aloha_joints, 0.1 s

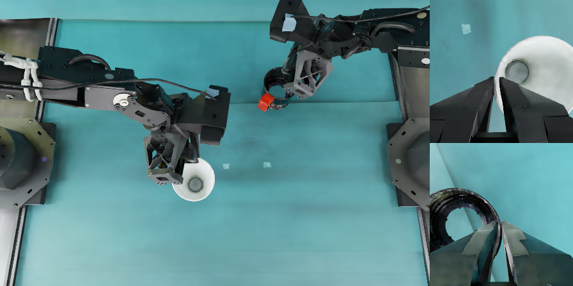R joints -30 -5 36 0 32 -9, 186 -138 106, 22 37 -90, 93 -36 7, 2. L joints 6 1 22 -23 45 23, -14 45 138, -24 -39 -89, -97 11 21, 2. Camera -135 0 680, 27 2 -96, 0 -100 -2
[0.109, 0.024, 0.386, -0.400, 0.781, 0.394, 0.04, -0.524, -0.080, 0.636, 0.000, 0.566, -0.165, 0.03]

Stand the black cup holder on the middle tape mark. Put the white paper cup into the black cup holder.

[0.109, 0.016, 0.386, -0.400, 0.780, 0.393, 0.02, -0.524, -0.080, 0.635, 0.000, 0.567, -0.164, 0.00]
